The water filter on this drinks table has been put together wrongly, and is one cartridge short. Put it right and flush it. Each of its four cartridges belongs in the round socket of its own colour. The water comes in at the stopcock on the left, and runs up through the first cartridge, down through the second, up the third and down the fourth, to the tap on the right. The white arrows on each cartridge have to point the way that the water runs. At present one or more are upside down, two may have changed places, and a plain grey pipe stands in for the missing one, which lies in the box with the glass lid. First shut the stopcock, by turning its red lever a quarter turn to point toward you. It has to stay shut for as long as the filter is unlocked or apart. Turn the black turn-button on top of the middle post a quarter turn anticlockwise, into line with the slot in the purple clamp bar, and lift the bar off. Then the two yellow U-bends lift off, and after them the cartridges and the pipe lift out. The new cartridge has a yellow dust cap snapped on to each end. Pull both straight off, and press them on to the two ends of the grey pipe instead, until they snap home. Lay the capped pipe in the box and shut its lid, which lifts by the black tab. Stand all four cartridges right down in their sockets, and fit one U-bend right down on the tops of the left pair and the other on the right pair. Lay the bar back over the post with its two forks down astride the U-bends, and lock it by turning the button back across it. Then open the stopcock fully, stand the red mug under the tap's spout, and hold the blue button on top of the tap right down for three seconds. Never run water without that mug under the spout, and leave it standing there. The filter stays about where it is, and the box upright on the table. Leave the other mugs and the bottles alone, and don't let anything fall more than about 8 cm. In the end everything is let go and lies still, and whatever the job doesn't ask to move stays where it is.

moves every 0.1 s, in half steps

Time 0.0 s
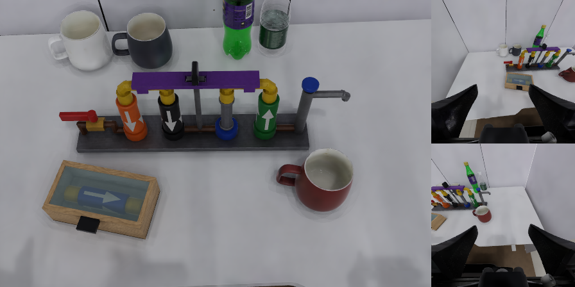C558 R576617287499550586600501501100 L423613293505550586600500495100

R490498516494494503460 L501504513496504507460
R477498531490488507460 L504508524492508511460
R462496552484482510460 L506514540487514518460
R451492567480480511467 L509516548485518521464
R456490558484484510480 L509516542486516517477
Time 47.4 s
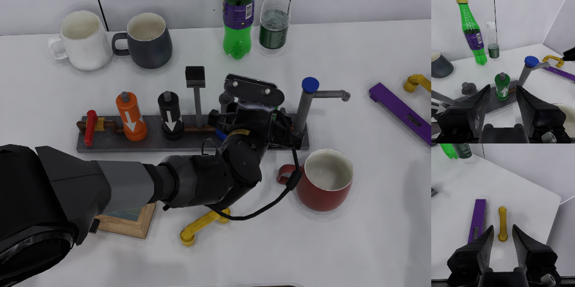C558 R606663381462571559580494560036 L519648359530551581594498467049

L497512503
L497508503
hold
hold
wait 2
L506508511
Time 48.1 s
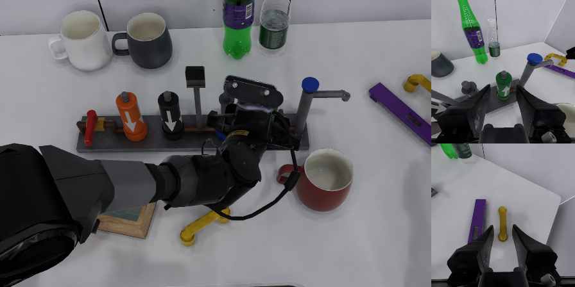C558 R606663381462571559580494560036 L519649360529551581594499467049

L511516523
L513520530
L514520528
L516520527
L516518524
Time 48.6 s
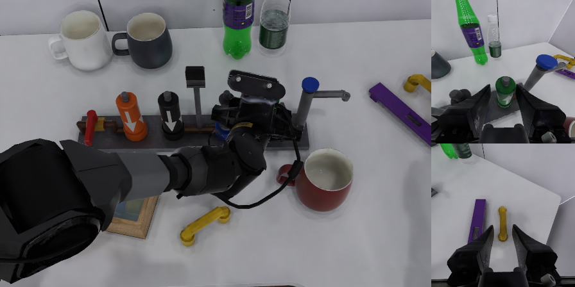C558 R606663381462571559580494560036 L520653366527551581595499469049

L513512516
L509506506
L507500499
L508498497
L508500497
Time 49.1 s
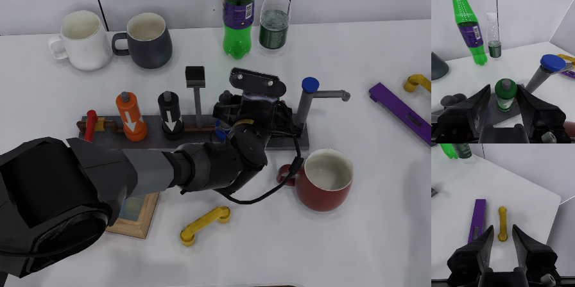C558 R606663381462571559580494560036 L521654368527551581595499469049

L507500496
L506500497500502500473
L503500497500502500473
L503500497500500500485
L503500497500500500487
L501500499500500500487
L501500499500500500487
L503490497
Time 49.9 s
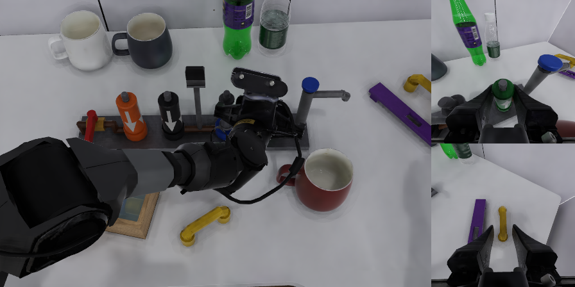C558 R606663381462571559580494560036 L522654368528551581595499467036

L504480496
L504470496
L504462496
L501454496
L501446496
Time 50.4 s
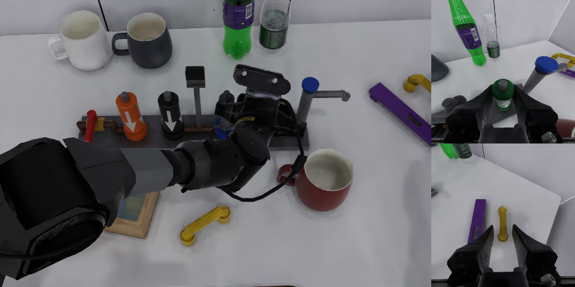C558 R606663381462571559580494560036 L522652367528553580594501467036

L503452497
L504462499
L503472500
L501474501
L501474501
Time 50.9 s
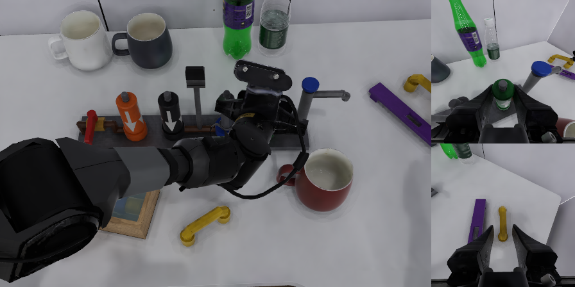C558 R606663381462571559580494560036 L522650367528553580594501467036

L501474501
L501478501
L501486501
L501492501
hold
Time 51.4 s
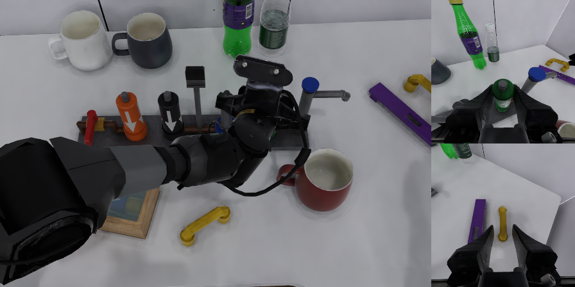C558 R606663381462571559580494560036 L522647367529552581594499467036

hold
hold
hold
R479492499496502507514 L490494496499496493490
R460482497492506514514 L482488493497490486490
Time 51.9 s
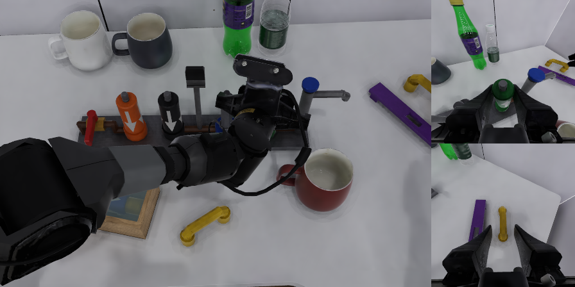C558 R605662381462571559581495558046 L522646367529551581595497468036

R439472496485510524507 L472484486494484475490
R419468493480510531500 L465484482494480469490
R436480493485506524500 L473492487496486476490
R435480489483508526500 L472492486496486476490
R429476489479510527500 L469488483496486473490
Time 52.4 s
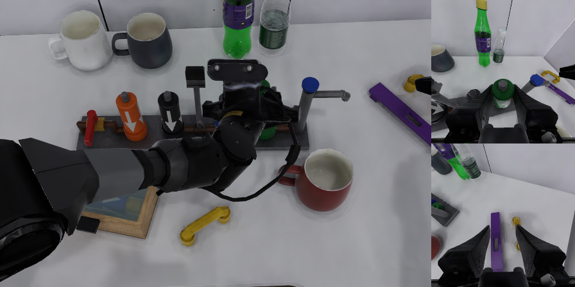C558 R594656381454570555584514552049 L517642364529549582595478479036

R438480489482510524500 L472492486496486476490
R431476490480510526500 L470490487496484473490
R426472489479510527500 L465488487496482470490
R436478490482508524500 L469492489494486475490
R432474489480510526500 L467492490496486473490
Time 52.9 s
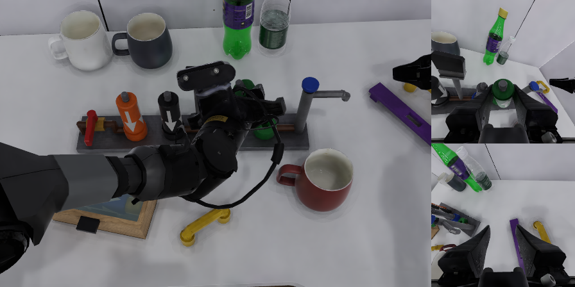C558 R581649380446568550584535542049 L511638361530546584590458491036

R426472489477510528500 L462492490496484470490
R436476490480510526500 L465496493496486476490
R433474490479510527500 L462496496496484473490
R428468490477512528500 L458494497496482470490
R438474492482510524500 L462498499497484475490
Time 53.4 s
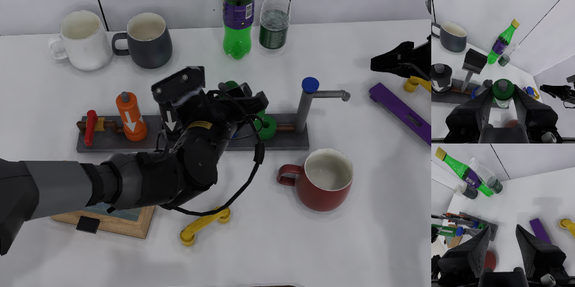C558 R568643378439565545579553530049 L506635359531543585580440501036

R432470492480510526500 L459496499497484472490
R426468492477512528500 L458494497497484469490
R438476492479510524500 L462496499497486475490
R433472490477510526500 L460496500497484472490
R428468488476512527500 L456496499497484469490
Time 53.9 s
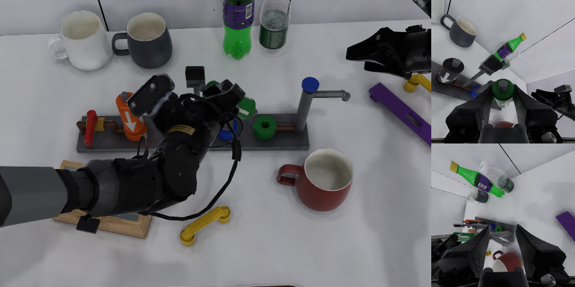C558 R556637377433561541571569515049 L500633357531539587566425510036

R441472492480510523500 L462498499499486476490
R435472489479510524500 L460496497497486472490
R429472486476512527500 L458494497497486469490
R442478487480510523500 L465498499499488476490
R436478485476510524500 L460496497500486472490
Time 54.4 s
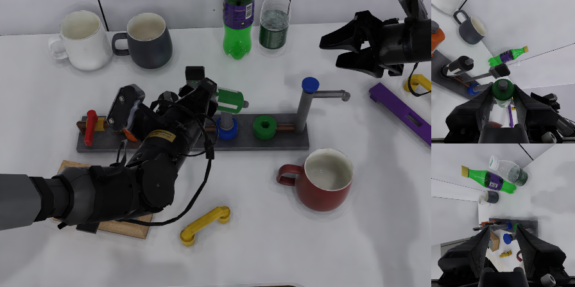C558 R543631375427556538560580499049 L493631356530534589547413518036

R428478482472512526500 L455494497498484467490
R418480475465514530500 L448492496498484459490
R412482469462514530500 L448492496498484456490
R416488465460516528500 L450494496500484460490
R419492465460516526500 L456494496498486465490
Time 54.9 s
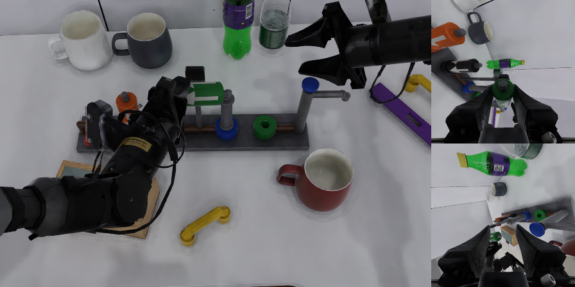C558 R527626369420551532544586474049 L485629355529528591518404523036

R422496465460516526500 L466496497501490473490
R424498466459516524500 L470498499501492479490
R424500463458516523500 L480502500500494489490
R425500462458516523500 L484504501
R431500462460516520500 L487504501
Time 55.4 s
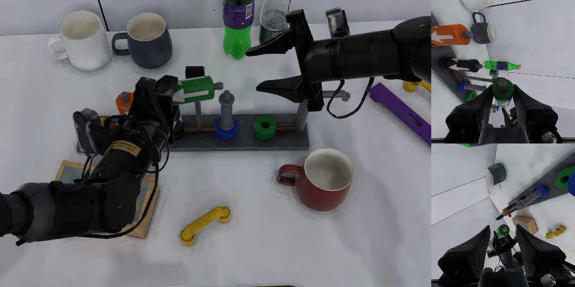C558 R511625361415546526527580447049 L482627354529524593505403524036

R439502468465514516500 L489506503
R452504475470512513500 L490508501
R460504480476510510500 L490510501
R469504483480508509500 L492508500
R474504486484508507500 L493506501
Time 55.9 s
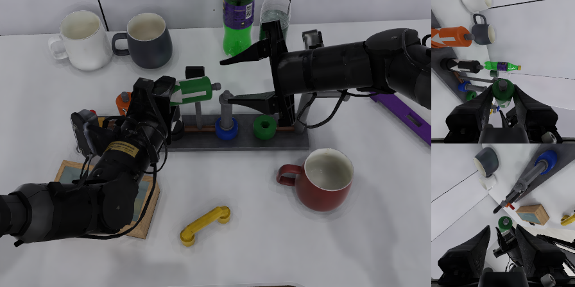C558 R502625355413544522518571432049 L481627354528525593505403524036

R477504489486506506500 L497504500
R483506492489506506500
R483506492490506504500
R483508492489506503500
R483506492489506503500
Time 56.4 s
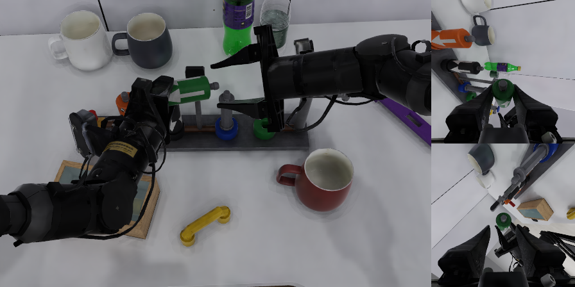C558 R499625353412543522514567427049 L480627354528524593505403524036

R486506492490504504500
R491506494493504501500
R496506499
R499506499
R499506499
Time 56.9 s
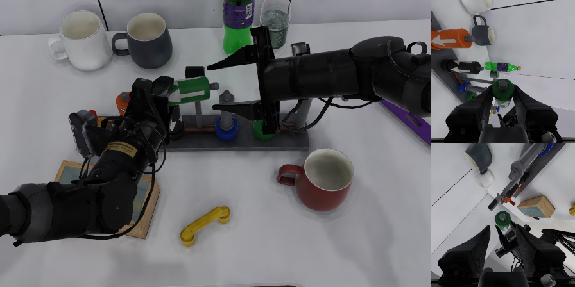C558 R498625353412542521513564425049 L480628354528524593506403524036

R499506499
R499506499
hold
hold
hold
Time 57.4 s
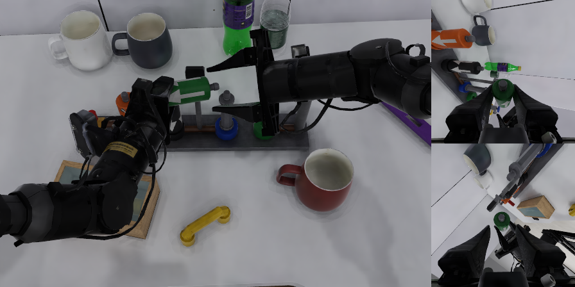C558 R497625353412543522512564424049 L480628354528525593506403524036

hold
R487504504
R476510507
R479510507
R477514511
R479516513
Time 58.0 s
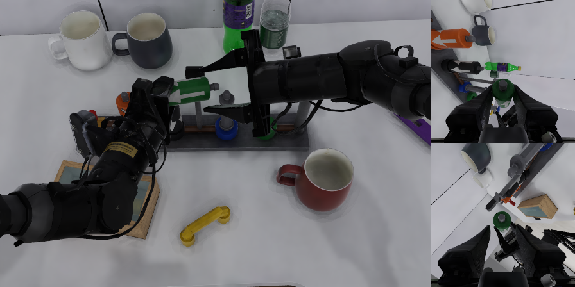C558 R494626353412542522512564424049 L480628354528525593506403524036

R479516513501498499500
R483514511
R486512511
R486512511
R483514511
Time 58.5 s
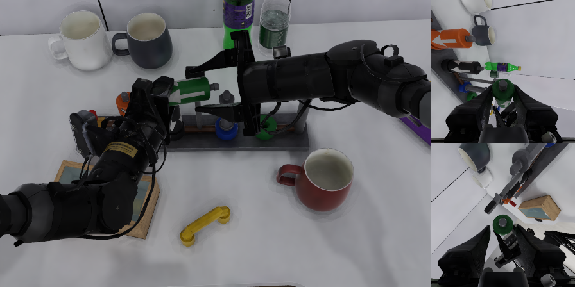C558 R491627354412543521513564424049 L480628354528525593506403524036

R482514510
R487512510
R493510507
R496508507
R497508506
